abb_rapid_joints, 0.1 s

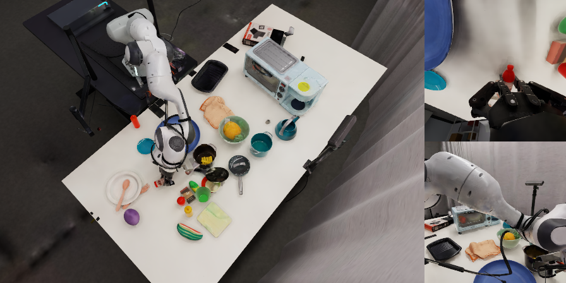R joints -14 61 -23 -66 2 128 84, 650 -430 17, -11 -29 -95, 94 -35 0, 31. Camera 1142 -617 1380, -30 34 -89, 74 67 0
MoveAbsJ [-14.1,61.4,-23.0,-66.1,2.2,127.7,83.9], vmax, fine, tool0;
g_MoveTo 31.4;

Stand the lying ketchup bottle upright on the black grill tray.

MoveAbsJ [-13.5,59.2,-23.4,-67.8,1.9,127.1,83.6], vmax, fine, tool0;
g_MoveTo 0.2;
